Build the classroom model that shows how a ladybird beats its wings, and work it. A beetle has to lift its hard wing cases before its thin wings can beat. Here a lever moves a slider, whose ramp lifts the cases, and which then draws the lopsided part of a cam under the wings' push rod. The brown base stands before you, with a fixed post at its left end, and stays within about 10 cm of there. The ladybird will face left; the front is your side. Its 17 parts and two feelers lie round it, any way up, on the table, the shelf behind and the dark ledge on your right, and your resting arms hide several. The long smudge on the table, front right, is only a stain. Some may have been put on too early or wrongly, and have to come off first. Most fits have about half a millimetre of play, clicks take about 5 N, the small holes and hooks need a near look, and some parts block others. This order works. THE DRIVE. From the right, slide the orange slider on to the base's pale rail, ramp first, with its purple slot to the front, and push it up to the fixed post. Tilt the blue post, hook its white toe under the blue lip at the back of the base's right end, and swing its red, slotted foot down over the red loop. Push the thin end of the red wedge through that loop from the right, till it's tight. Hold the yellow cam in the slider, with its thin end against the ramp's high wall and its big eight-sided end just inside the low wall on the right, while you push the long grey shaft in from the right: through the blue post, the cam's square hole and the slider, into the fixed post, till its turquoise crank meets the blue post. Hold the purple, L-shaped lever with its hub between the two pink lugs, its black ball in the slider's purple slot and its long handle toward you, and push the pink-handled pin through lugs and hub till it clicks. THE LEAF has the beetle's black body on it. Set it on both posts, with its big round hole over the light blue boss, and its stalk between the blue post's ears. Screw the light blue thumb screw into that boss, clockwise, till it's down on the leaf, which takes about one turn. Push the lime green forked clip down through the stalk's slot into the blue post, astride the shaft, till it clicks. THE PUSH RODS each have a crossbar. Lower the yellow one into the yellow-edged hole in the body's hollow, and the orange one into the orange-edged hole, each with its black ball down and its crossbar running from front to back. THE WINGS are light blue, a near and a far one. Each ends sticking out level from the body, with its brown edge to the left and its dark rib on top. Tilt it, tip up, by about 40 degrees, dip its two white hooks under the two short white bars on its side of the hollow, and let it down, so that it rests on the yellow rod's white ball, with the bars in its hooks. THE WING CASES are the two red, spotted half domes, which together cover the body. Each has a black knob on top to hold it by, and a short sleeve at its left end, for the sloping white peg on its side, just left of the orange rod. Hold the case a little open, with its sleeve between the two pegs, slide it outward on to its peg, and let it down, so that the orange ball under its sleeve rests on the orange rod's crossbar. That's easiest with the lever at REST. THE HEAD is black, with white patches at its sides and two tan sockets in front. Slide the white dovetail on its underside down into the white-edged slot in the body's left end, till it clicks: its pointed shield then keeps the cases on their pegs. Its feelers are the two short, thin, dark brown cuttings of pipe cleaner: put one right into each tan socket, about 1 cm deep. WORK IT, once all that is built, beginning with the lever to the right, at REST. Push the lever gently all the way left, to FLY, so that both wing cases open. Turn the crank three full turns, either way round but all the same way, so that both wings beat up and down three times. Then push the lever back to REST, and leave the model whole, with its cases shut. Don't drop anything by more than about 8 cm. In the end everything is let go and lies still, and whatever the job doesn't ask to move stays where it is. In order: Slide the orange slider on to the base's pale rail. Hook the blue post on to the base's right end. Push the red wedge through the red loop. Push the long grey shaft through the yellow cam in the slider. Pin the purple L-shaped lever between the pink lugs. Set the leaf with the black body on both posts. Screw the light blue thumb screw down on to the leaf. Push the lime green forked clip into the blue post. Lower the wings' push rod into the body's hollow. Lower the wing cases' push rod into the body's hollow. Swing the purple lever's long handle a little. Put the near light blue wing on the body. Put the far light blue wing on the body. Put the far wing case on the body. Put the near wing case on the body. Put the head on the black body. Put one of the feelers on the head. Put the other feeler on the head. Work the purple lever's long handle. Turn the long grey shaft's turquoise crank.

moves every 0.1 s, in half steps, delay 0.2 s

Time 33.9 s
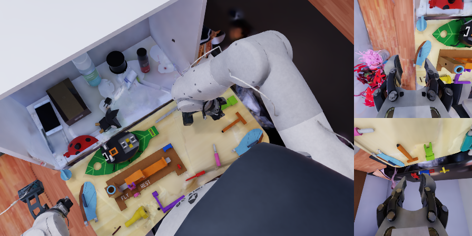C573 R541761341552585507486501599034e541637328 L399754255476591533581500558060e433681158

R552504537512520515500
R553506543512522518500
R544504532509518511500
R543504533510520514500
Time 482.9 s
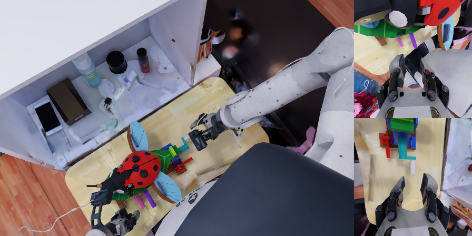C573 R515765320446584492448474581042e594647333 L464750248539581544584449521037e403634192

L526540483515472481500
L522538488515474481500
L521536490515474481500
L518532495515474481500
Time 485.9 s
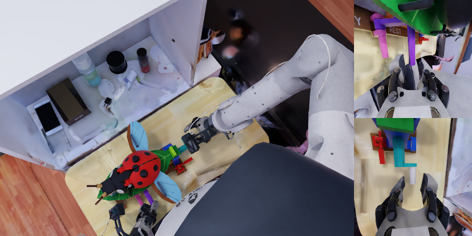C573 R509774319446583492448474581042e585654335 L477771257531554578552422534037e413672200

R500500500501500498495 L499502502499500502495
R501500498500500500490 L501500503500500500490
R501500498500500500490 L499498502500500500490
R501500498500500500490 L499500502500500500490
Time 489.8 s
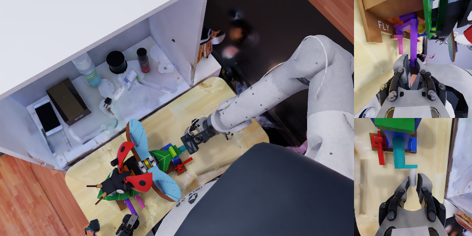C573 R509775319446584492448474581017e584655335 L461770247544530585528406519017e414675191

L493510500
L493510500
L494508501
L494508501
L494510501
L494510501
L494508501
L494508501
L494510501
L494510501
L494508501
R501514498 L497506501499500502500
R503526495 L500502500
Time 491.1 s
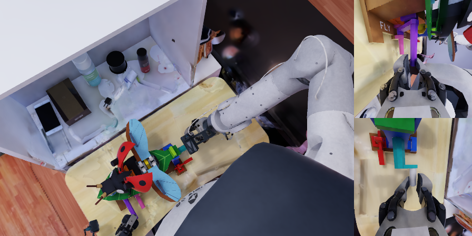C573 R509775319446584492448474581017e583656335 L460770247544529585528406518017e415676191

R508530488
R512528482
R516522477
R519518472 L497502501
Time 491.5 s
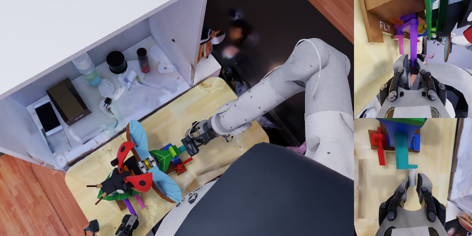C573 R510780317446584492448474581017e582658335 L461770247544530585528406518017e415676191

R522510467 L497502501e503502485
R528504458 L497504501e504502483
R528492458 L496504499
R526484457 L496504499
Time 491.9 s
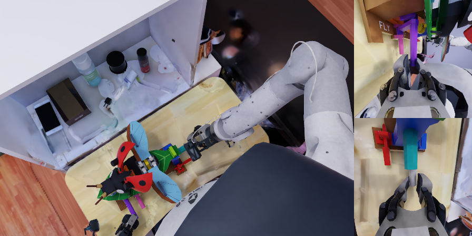C573 R512782314445583494449472581017e583660334 L461770247545530584528406518017e415675190

R518474466 L496504499
R512470475 L496504499
R503464488 L496504499
R498460496e509468504 L497504501
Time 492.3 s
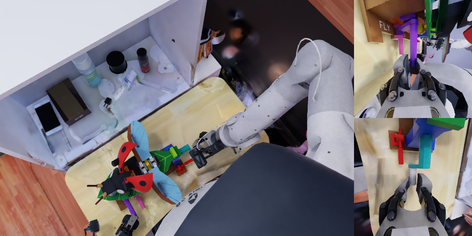C573 R517779307446584492448474581016e586658334 L461770247545530585528406518017e415676189

R493458507e508466503 L497504501
R487460516 L496504499e503504485
R481464525 L496504499e504504483
R477468535 L494504501
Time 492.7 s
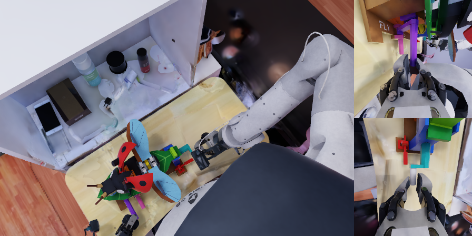C573 R518772305447584491447476581016e588653334 L461770247545530584528406518017e415676188

R474476543 L496504499
R469480549505502503500 L496504499
R466490554507502504500 L496504499
R461496563508502506500 L496504499
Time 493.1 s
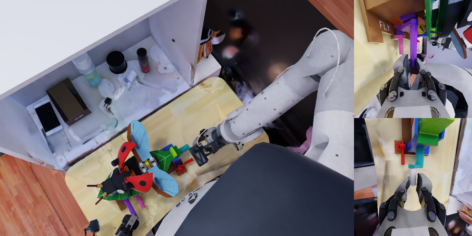C573 R516768307448585488446478581016e589650334 L461770247544530585528406518017e415676187

R500500500500500500500 L500500500500500500500
R500500500
R496502507
R499500504
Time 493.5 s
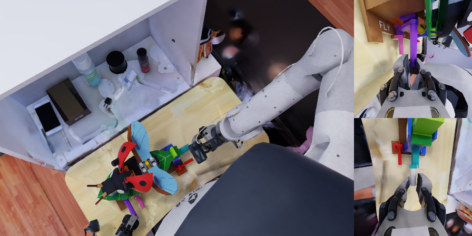C573 R515767309447584490447477582016e590649334 L461770247544530585528406518017e415676187

R506498494
R508498491
R508500488
R507500490
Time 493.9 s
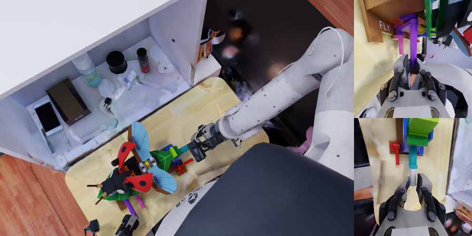C573 R514767310447584490447476581016e589648334 L461770247545530585528406518017e415676187

R507500490
R507502490
R507502490
R507502490498500499522
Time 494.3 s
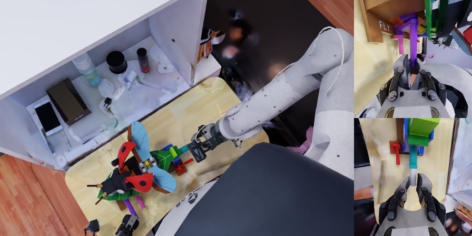C573 R515766310447584491447476581016e589648334 L461770247545530585528406518017e415676187

R504500493498500499522
R501500498500500500516
hold
hold
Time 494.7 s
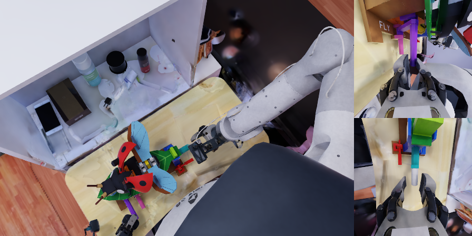C573 R516767309447584490447477582036e590648334 L461770247545530585528406518017e415676187

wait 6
R498504503502502501500
R496508509505504503500
R497506508503502502495
R499502504500500500495
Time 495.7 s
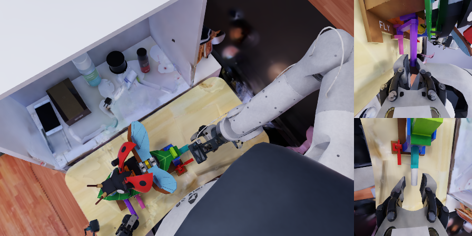C573 R515767309446584491448475582038e590649334 L461770247545530585528406518017e415676187

R498500503500500500490
R498500503500500500490
R498498503502500501490
R498498503502500501490
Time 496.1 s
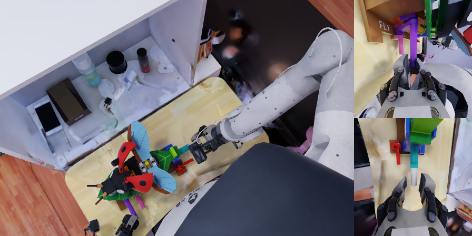C573 R515768310446584492448475582029e590649334 L461770247545530585528406518017e415676187

R499500502500500500490
R500500500500500500490
R500500500500500500492
R500500500500500500492
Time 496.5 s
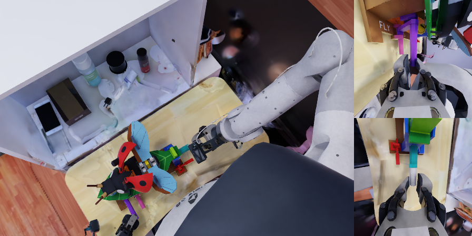C573 R515767310446584492449474582017e590649334 L461770247545530585528406518017e415676187

R500500500500500500495
R500500500500500500505
hold
hold
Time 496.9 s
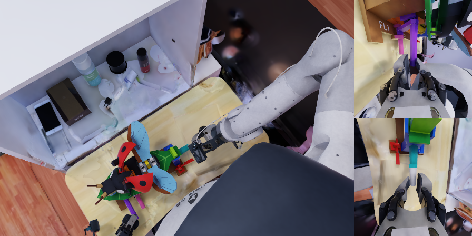C573 R515768310446584492449474582017e590649334 L461770247545530585528406518017e415676187

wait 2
R491498513
R483496525
R481502533
R481510533
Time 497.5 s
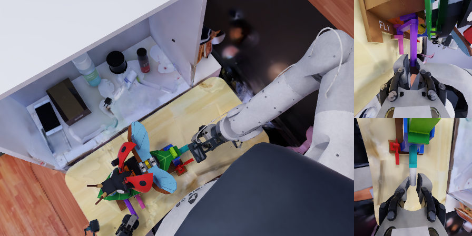C573 R514767311446584492449475582017e589649334 L461770247545530585528406518017e415676187

R485520526
R484528523
R490532515
R493536510
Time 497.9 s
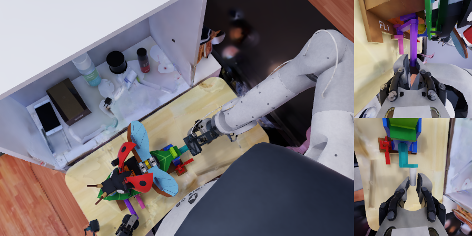C573 R511770317446584492449475582017e586651335 L461770247545530585528406518017e415676187

R499536502
R503536495
R509532487
R512530482
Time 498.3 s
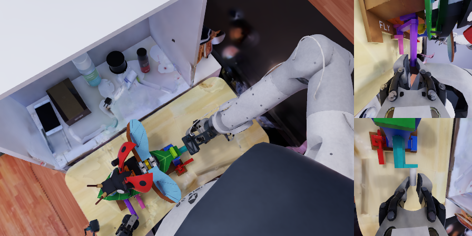C573 R510777318446584492449475582017e582655335 L461770247545530585528406518017e415676187

R514524476
R517518471
R521508468
R524502463
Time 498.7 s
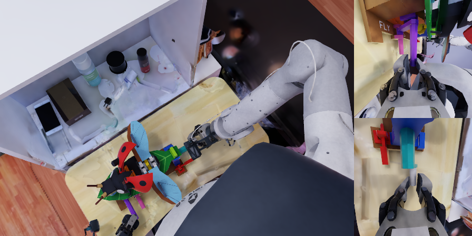C573 R512781315446584493449474582017e581659334 L461770247545530585528406518017e415676187

R523492465e503492502
R519484467e503486502
R514474476
R511470481
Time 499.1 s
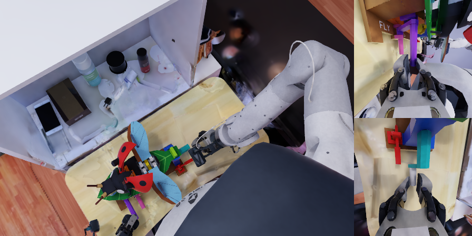C573 R516781309446584493449474582017e583659334 L461770247545530585528406518017e415676187

R507466490
R503462495
R498462503
R493464510
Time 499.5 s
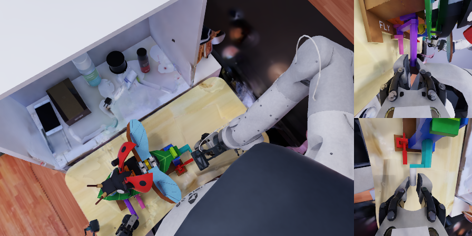C573 R518775306446584492449474582017e585655335 L461770247545530585528406518017e415676187

R489470517
R486474522
R484482528
R482488531
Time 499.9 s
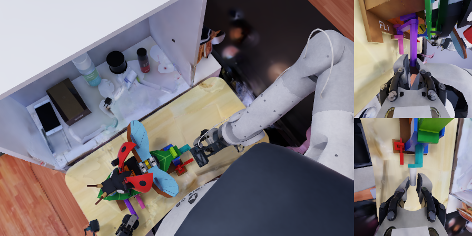C573 R516769308446584492448475582017e587650335 L461770247545530585528406518017e415676187

R481498533
R479506534
R481516528
R484524523
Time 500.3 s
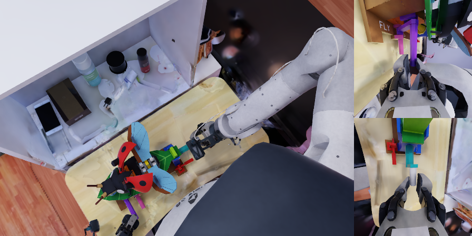C573 R513767313446584492449475582017e587648335 L461770247545530585528406518017e415676187

R491516513
R496516507
R496520507
R496522507
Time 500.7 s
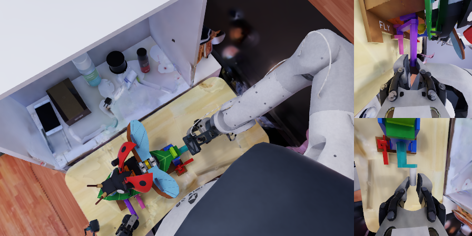C573 R511771317446584492449474582017e584650335 L461770247544530585528406518017e415676187

R498514503
R500512500
R501512498
R501514498e484506502
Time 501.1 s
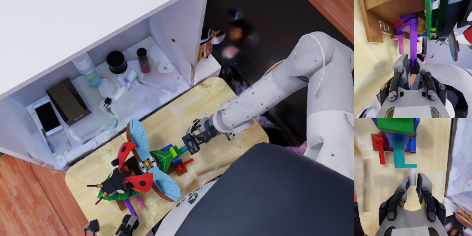C573 R510774318446584492449474582017e582652335 L461770247544530585528406518017e415676187

R501516498e483508501
R501516498
R501510498
R501504498
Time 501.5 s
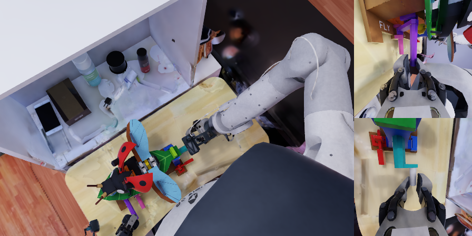C573 R510776318446584492449474582017e580653335 L461770247544530585528406518017e415676187

hold
hold
R504514493
R508526488
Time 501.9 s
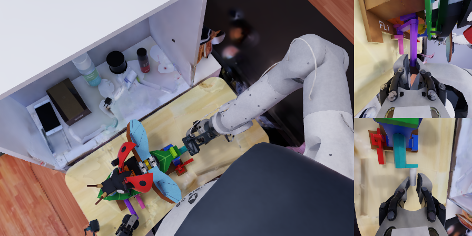C573 R510777318446584492449474582017e579654335 L461770247544530585528406518017e415676187

R513528480
R515522474
R517512471
R522506467
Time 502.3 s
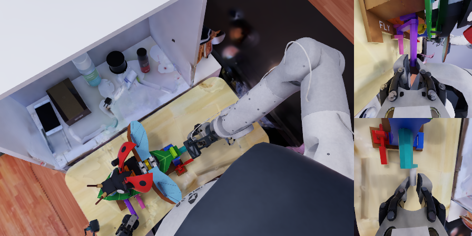C573 R512781315446584493449474582017e578657335 L461770247544530585528406518017e415676187

R523498465
R522490464
R517480471
R516472477
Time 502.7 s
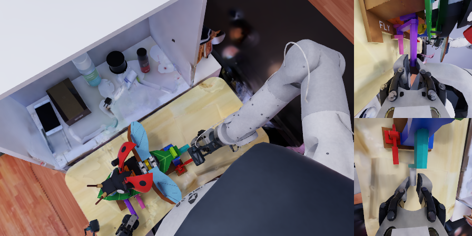C573 R515782310446584493449474582017e580658335 L461770247544530585528406518017e415676187

R510468485
R507464490
R501462498
R497464505e503466502
